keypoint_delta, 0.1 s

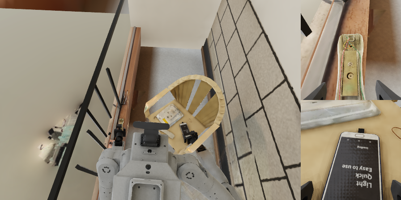R 356 1442 499, -33 46 83, 93 0 37, 89. L -284 1446 552, -10 55 83, 99 8 6, 57. Camera 1523, 0 86 52, 100 0 0

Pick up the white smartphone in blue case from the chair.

R503507497495501498504502501 L503499501504502499495501498
